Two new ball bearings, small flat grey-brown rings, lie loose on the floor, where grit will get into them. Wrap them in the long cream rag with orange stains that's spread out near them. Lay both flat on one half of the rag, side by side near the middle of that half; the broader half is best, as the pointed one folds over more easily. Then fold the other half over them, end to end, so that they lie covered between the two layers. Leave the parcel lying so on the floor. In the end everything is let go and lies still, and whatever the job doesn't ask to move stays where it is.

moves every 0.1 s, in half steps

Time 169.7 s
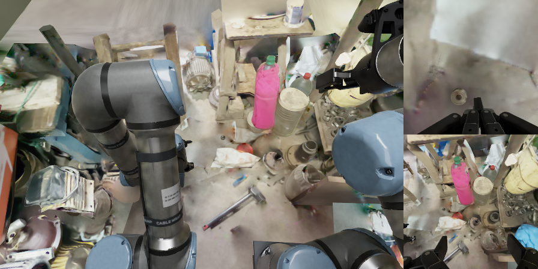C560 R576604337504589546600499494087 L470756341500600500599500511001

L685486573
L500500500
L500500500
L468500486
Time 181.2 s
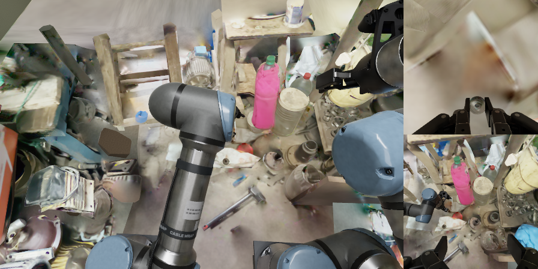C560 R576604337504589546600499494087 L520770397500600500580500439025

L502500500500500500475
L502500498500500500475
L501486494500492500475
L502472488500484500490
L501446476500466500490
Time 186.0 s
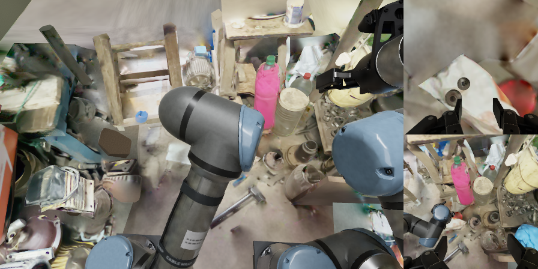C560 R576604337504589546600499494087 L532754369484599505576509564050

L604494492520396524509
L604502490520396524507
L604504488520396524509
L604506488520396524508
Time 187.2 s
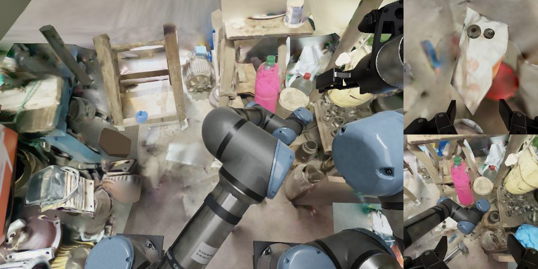C560 R576604337504589546600499494087 L561755367460591493483500599066

L505500497
hold
hold
hold
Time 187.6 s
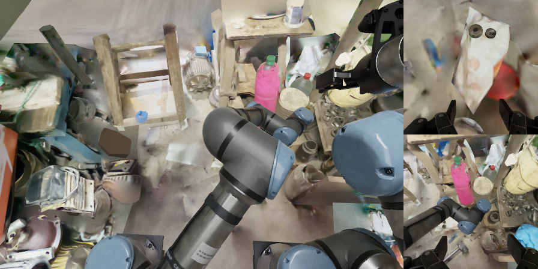C560 R576604337504589546600499494087 L562755366460591493482500598066

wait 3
L496514499
L494530499
L490552498
L487572495
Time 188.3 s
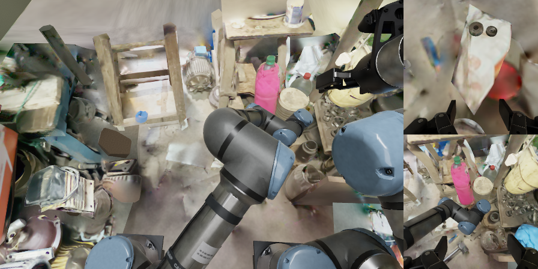C560 R576604337504589546600499494087 L562757366460591493482500598066

L486574497
L486572497
L490558500
L492544500
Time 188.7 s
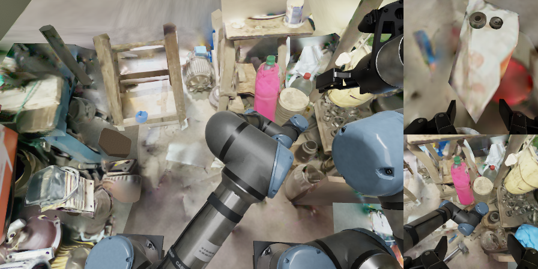C560 R576604337504589546600499494087 L560767365460591493482500598066

L495528503500500500460
L497514504500500500460
L497506504500500500460
L499502504
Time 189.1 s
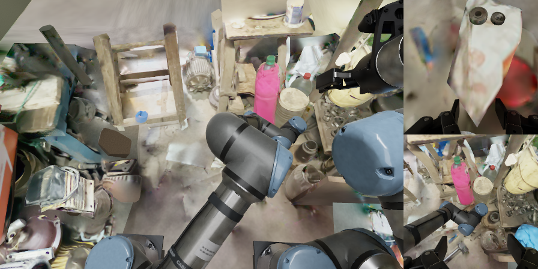C560 R576604337504589546600499494087 L560769365460591493482500598049

L499502504500500500460
L500500502500500500460
L500500502500500500464
L498500502500500500464
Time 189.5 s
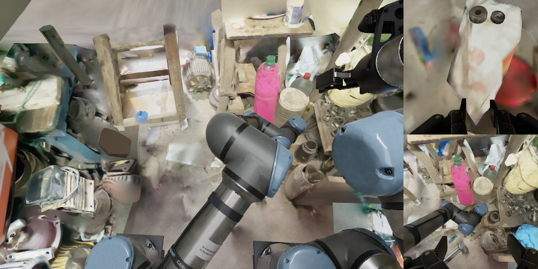C560 R576604337504589546600499494087 L560769366460591493482500598036

L498500500500500500464
hold
hold
hold
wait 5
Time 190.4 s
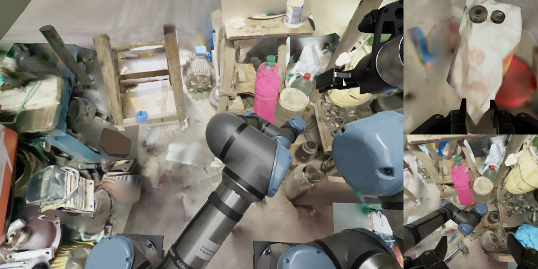C560 R576604337504589546600499494087 L560769366460591493482500598036

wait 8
L500482500499500485490
L498466500499500473490
L492440500498500451490
L487418502499500433490
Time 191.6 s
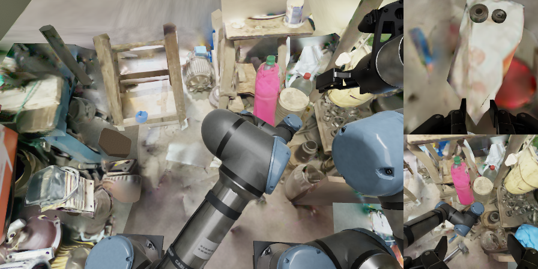C560 R576604337504589546600499494087 L559767365469595492482503598036

L475406503499500420490
L465400501499500414490
L453402503499500410490
L442406503500500408490
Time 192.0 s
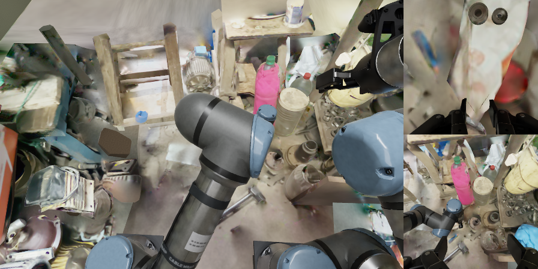C560 R576604337504589546600499494087 L555756366503599490484510598035

L432416503500500408465
L424424503500500408465
L416436504500500408465
L410446503500500408490
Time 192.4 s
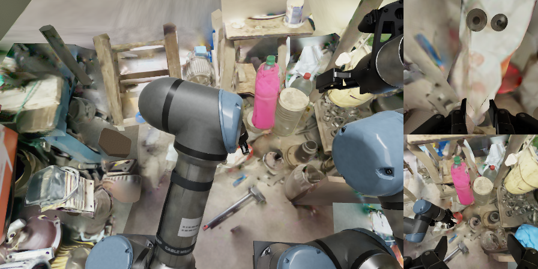C560 R576604337504589546600499494087 L546748366540591489489516598035

L405460504502500409490
L403472505502498407490
L403490505500498406490
L401502505500498406490
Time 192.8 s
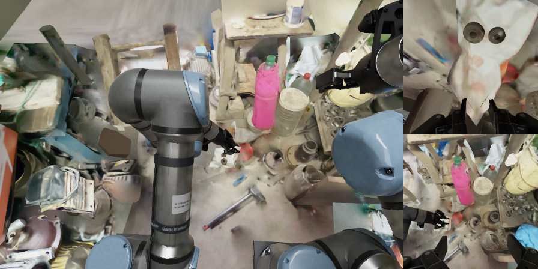C560 R576604337504589546600499494087 L534745366571569488497520598035

L405516506500498408490
L407528506500496408490
L423530507499496420490
L437530508499494433490
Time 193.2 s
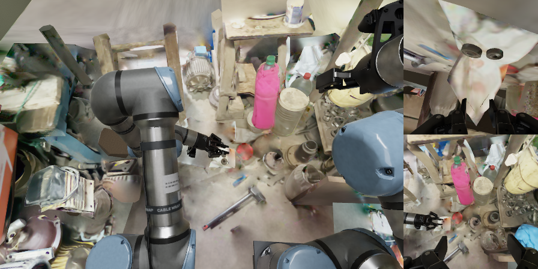C560 R576604337504589546600499494087 L523748366592538487505521598035

L458520508499494455490
L474512507500496471490
L487506506501498484490
L493502505502498492490
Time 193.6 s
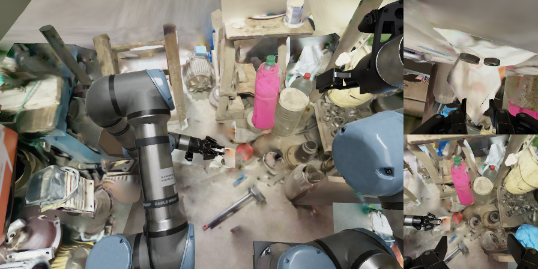C560 R576604337504589546600499494087 L519750366596524489506520598035

L497502504
L500500500500500500490
L500500500
L508494500
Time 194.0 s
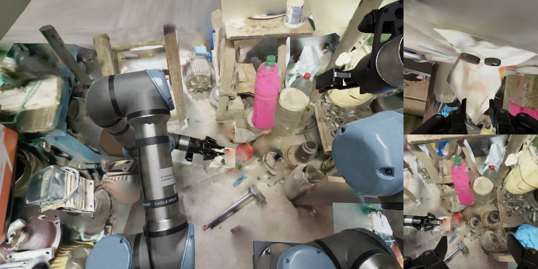C560 R576604337504589546600499494087 L519750366597523489507520598035

L508494502
L508494502
L506494501
L504494503
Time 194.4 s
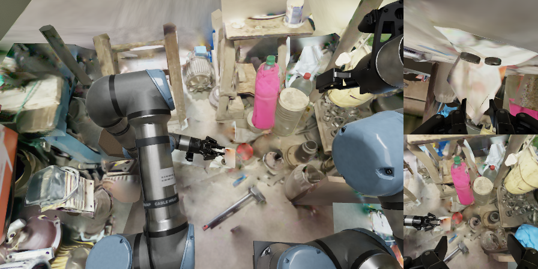C560 R576604337504589546600499494087 L520749366597524489506520598035

L504494503
L502496502
hold
hold
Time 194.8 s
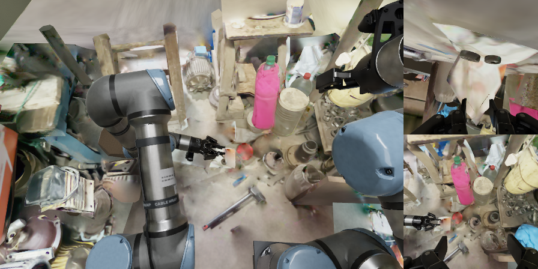C560 R576604337504589546600499494087 L520749366597523489506520598035

hold
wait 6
L500500500500500500519
L500500500500500500519
L500500500500500500519
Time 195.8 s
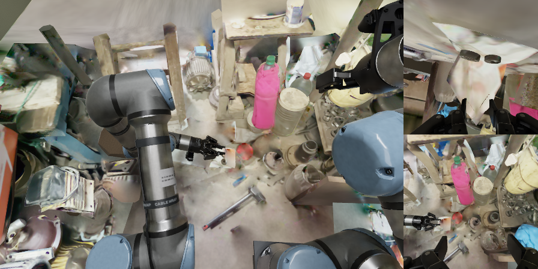C560 R576604337504589546600499494087 L520749366597523489506520598035

L500500500500500500519
L500500500500500500518
hold
hold
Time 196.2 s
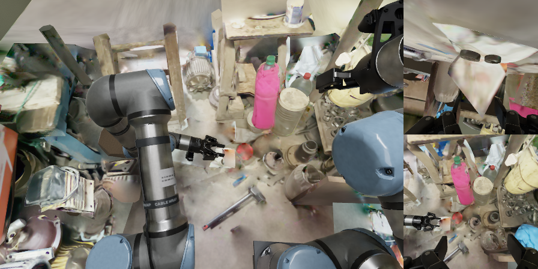C560 R576604337504589546600499494087 L520749366597523489506520598054

hold
hold
hold
hold
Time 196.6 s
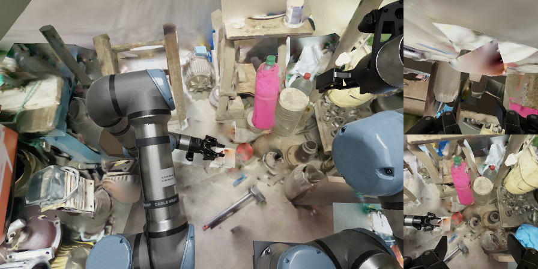C560 R576604337504589546600499494087 L520749366597523489506520598054

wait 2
L484504501500500512506
L469508502501500525506
L448512504502500541514
L431514507502500553514
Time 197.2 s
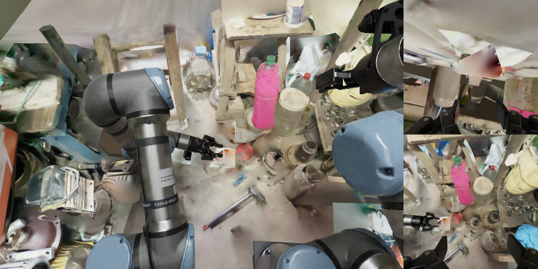C560 R576604337504589546600499494087 L518749366595529488506520598057

L429500506503498566519
L433484509504498574517
L454452507504498582521
L476426506504498584518
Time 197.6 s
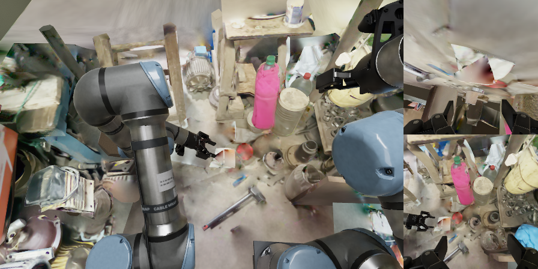C560 R576604337504589546600499494087 L509748367581558488500520598075

L504400503503498586515
L526382501503498586512
L543380500505498580506
L553380500505498576500
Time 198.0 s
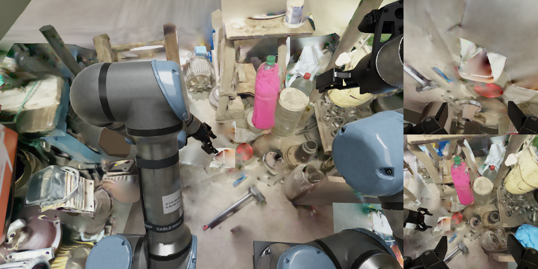C560 R576604337504589546600499494087 L511736367555583489493518598087

L547400497504498560500
L541418500505498548500
L529444500504498531500
L518466500502498519500
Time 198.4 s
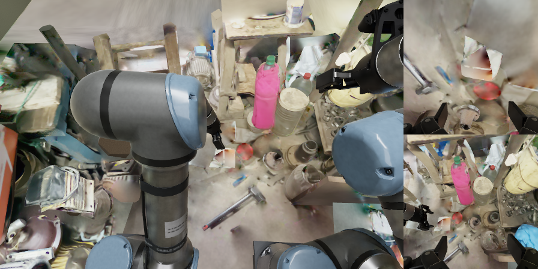C560 R576604337504589546600499494087 L516726367536593491489514598088

L510482500500500510500
L506490499
L504494501
L502496500
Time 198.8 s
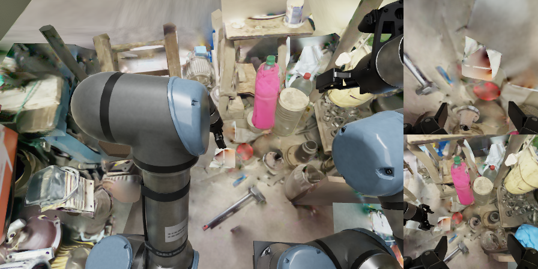C560 R576604337504589546600499494087 L517724367533594491488514598088

hold
hold
hold
hold
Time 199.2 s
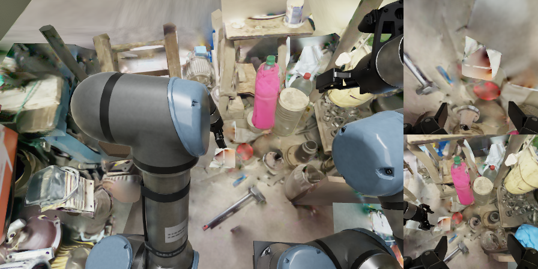C560 R576604337504589546600499494087 L517724367533594491488514598088

hold
hold
hold
hold
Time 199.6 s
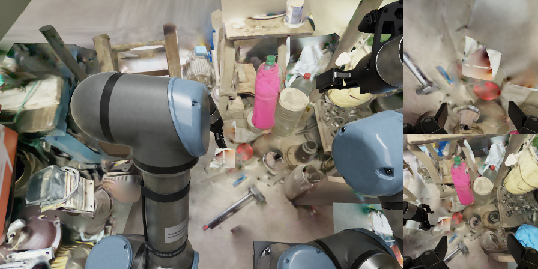C560 R576604337504589546600499494087 L517724367533594491488514598088

hold
hold
hold
hold
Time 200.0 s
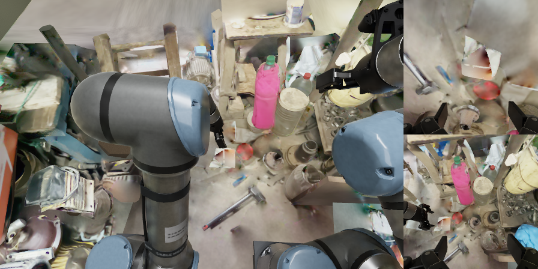C560 R576604337504589546600499494087 L517724367533594491488514598088

hold
hold
hold
hold
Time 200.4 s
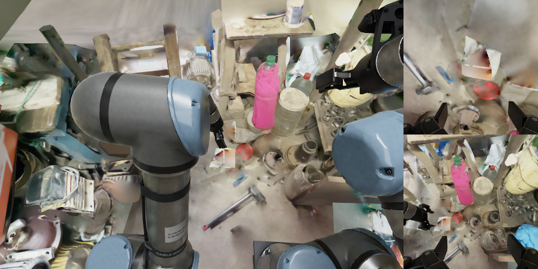C560 R576604337504589546600499494087 L517724367533594491488514598088

done
